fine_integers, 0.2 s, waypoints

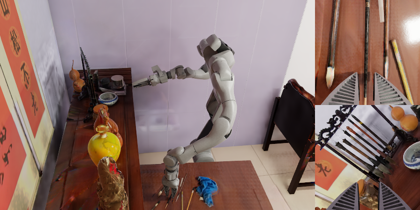R 502 -148 486, 97 3 -25, -18 -62 -77, 37. L 321 464 28, -1 0 -100, -88 48 1, 28. Camera 517 1572 1486, -8 -82 -56, -99 10 0
50184,-14789,48648,-19197,9025,-14622,3692,32087,46380,2785,15992,-27008,-106,2805

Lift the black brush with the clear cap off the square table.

50182,-14786,48644,-19221,9025,-14614,3657,32121,46271,2090,15958,-27021,-47,2744
